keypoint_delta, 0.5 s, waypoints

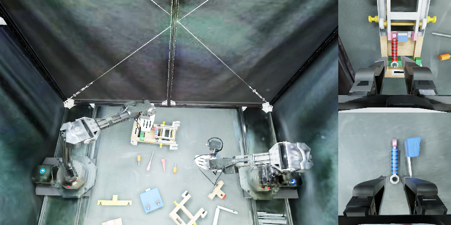R 234 1191 281, 7 97 25, 96 0 -27, 22. L -68 1131 472, -3 100 1, -10 0 -99, 24. Camera 1236, 3 90 44, 100 -3 0

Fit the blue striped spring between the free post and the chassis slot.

R504531509496501501505501498 L500500500499500496500500505
